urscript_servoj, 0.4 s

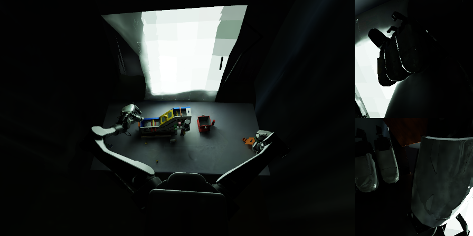R joints -79 -42 66 -106 -37 94, 385 -499 52, 7 10 -99, -82 57 0, 69, tips 27 118 76, 29 24 82, 27 73 8, 43 70 -3, 56 69 -17. L joints 56 -38 62 -49 -34 44, 476 329 146, 35 -75 -56, 89 45 -4, 34, tips 26 -99 81, 27 -39 82, 22 -72 16, 38 -71 6, 54 -70 -5. Camera -198 31 1221, 54 4 -84, 9 -100 2
servoj([-1.3793, -0.7349, 1.1458, -1.8421, -0.6453, 1.6373]) # right
rq_move(70) # right
set_thumb([0.027, 0.118, 0.076]) # right
set_index([0.029, 0.024, 0.082]) # right
set_middle([0.027, 0.073, 0.008]) # right
set_ring([0.043, 0.070, -0.003]) # right
set_little([0.056, 0.069, -0.017]) # right
servoj([0.9771, -0.6678, 1.0808, -0.8573, -0.5907, 0.7663]) # left
rq_move(164) # left
set_thumb([0.026, -0.099, 0.081]) # left
set_index([0.027, -0.039, 0.082]) # left
set_middle([0.022, -0.072, 0.016]) # left
set_ring([0.038, -0.071, 0.006]) # left
set_little([0.054, -0.070, -0.005]) # left

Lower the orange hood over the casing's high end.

servoj([-1.3793, -0.7339, 1.1458, -1.8421, -0.6453, 1.6373]) # right
rq_move(190) # right
servoj([1.0271, -0.6793, 1.1512, -0.9939, -0.5640, 0.8908]) # left
rq_move(148) # left
set_ring([0.037, -0.071, 0.006]) # left
